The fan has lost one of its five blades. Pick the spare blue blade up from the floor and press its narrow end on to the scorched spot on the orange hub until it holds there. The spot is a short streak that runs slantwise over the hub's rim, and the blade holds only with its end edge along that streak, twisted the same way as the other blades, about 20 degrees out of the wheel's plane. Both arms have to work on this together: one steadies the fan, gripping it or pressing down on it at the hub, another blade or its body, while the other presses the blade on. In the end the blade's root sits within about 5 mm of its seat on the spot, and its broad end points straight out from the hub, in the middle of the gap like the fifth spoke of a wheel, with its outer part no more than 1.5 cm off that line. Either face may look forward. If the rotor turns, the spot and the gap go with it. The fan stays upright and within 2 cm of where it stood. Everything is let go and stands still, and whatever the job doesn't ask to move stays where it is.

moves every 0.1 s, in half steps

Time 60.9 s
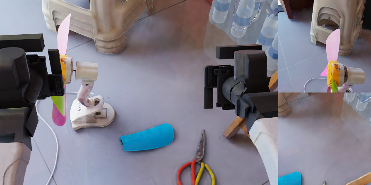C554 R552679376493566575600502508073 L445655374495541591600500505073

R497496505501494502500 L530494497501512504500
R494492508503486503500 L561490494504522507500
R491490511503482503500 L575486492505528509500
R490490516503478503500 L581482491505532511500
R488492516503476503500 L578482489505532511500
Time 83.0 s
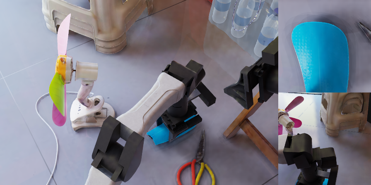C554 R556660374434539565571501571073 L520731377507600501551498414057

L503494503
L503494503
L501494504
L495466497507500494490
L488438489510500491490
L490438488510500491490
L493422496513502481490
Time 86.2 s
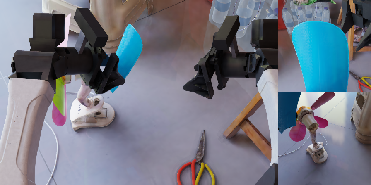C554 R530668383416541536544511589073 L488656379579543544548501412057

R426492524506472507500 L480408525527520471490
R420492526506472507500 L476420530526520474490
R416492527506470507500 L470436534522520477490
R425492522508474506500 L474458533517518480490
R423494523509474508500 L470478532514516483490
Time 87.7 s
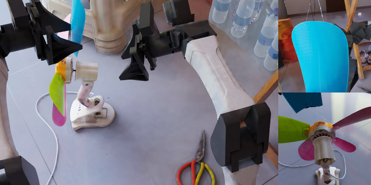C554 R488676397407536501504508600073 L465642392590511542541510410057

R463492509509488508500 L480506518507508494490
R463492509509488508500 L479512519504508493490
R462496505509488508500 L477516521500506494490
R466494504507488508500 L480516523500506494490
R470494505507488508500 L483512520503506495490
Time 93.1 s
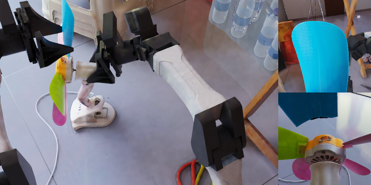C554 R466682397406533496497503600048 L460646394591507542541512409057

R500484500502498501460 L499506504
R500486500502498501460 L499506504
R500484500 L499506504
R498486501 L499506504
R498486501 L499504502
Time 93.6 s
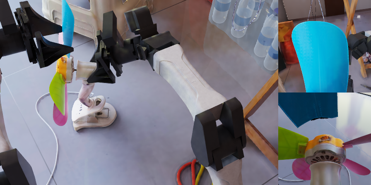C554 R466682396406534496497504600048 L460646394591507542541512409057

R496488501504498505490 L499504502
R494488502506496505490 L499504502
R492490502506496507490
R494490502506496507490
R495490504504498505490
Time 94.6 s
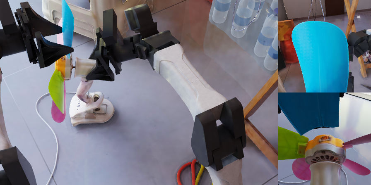C554 R466680397405532497497501600048 L460647395591508542541511409057

R502504493 L501496498
R503506495 L501496498
R503502497 L501496498
R501496498 L501496498
R501494498 L501496498
R501494498 L502496499
R501498498
R501502498 L502498501504502499490
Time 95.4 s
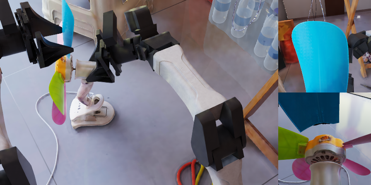C554 R466682397406532496496503600048 L460647394591508542541511409057

R502506499 L501504502
R502504499 L501508502
L500518500
L499522498
L497524497
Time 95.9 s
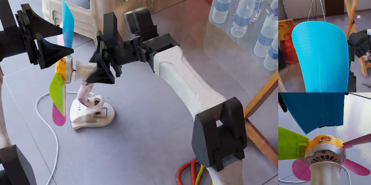C554 R466682396405532495496503600048 L459650395591507541541511409057

L497522497
L497520497
L497520497
L497522497504500499490
L497520497
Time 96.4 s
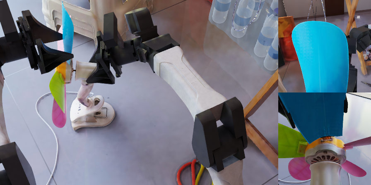C554 R466682396405532495496503600048 L458654396591507541540510409057

L498514499
L496514501499498502490
L495520504494496502490
L493524504492494502490
L493522506493498498490
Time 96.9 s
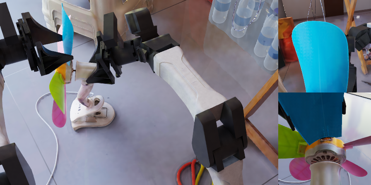C554 R466682396405532495496503600048 L458655395591506541540512409057

L491522505494502495490
L493522506492494500490
L496524507489488505490
L494524508490490503490
L493522506492494502490
L495522506494496500490
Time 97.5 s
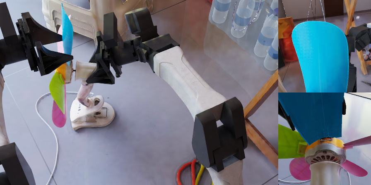C554 R466682396405532495496503600048 L458655395591506541540511409057

L493522506494494502490
L493522506492494502490
L493522506494494502490
L493522506492494502490
L493522506492494500490
L495520506492496500490
L495520504494496500490
L495518504494496500490
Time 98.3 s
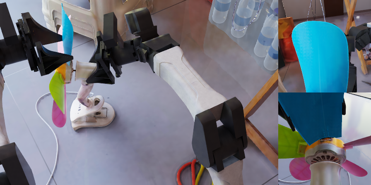C554 R466682396405532496497503600048 L458655395591506541540512409057

L495518504494496500490
L495516504494496500490
L497514505
L497512505
L497512505
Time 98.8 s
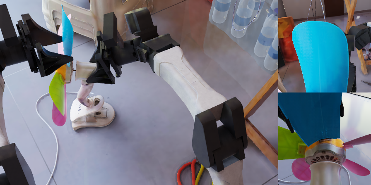C554 R466682396405532496497503600048 L458656395591506541540511409057

L495512506494498502490
L497512505
L497512505494498502490
L497512505
L495512506
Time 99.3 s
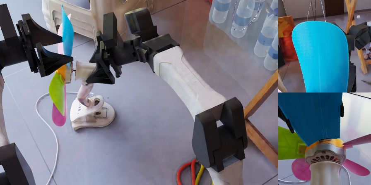C554 R466682396405532496497503600048 L458656395591507541540511409057

L495512506
L497512505
L499504502498500499490
L500500500500502500490
L501494498502502499490
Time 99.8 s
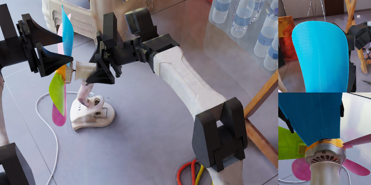C554 R466682396405532496497503600048 L458656395591507541540511409057

L503488497504504499490
L503488497504504499490
L503488497
L503488497
L503488497
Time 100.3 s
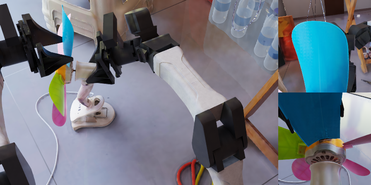C554 R466682396405532496497503600048 L458656395591507541540512409057

L503488497503504497490
L503488497503504497490
L504488499504504499490
L504488499504504499490
L503488497504504499490
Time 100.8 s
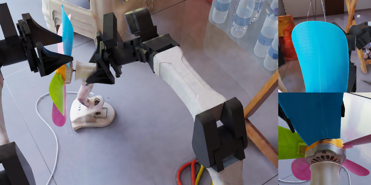C554 R466682396405532496496503600048 L458656395591508541540510409057

L503490497506504498490
L503490497506504500490
L503492497506502500490
L503492497506502500490
L501492498506502498490
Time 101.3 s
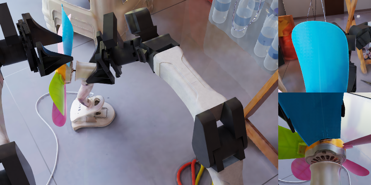C554 R466682396405532496497503600048 L458656395591507541540510409057

L501492498506502500490
L501492498
L501492498
L501492498
L501492498
L501492498
L502496499502502499490
L500500500
L500500500500502500514
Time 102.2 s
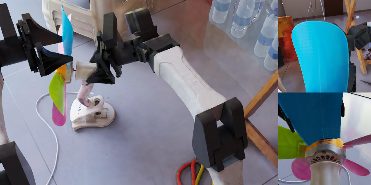C554 R466682396405532496497503600048 L458656395591507540540511409057

L500500500500502500510
L501500502499500498510
hold
hold
R499500504 L501488498
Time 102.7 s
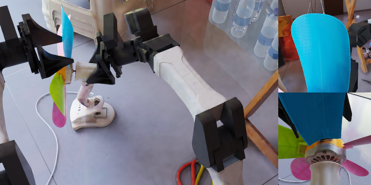C554 R466682396405532495495502600048 L458657396591506541540511409067

R499500504498502499526 L501484496
R499500504498502499526 L503486495
R499500504498502499526 L501486496
R500508500495502497507 L501488498
R503520497491502497500 L503488497
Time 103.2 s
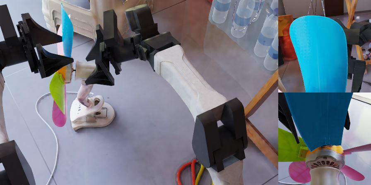C554 R465679397405530496495497600075 L458657396591506541540509409067

R503524495490502495500 L503488497
R503522495490502495500 L503490497
R503522495490502495500 L501492496
R503522497490502495500 L501494498
R514516498491504497500 L491494492501498502500
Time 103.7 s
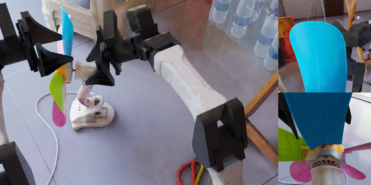C554 R466680396405531496495499600074 L458655396591506541540511409067

R525508501493506498500 L481494487500496500500
R540498503495510497500 L465492481500490500507
R552478505500512500500 L458494477500488500507
R552456505507512502500 L464496477498490499505
R545446505509510503500 L473504479496492499500
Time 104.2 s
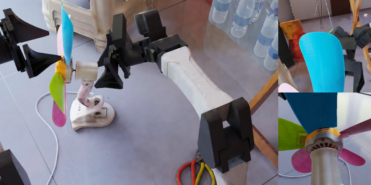C554 R472683397406533498500505600074 L450650393588506548546517413074

R534450502511508503500 L480512483493494498500
R527464500509506502500 L483514486493494496500
R525476499504506501500 L484508488495494497500
R523480501504506501500 L486506488
R526478503504506501500 L485508492498496499500
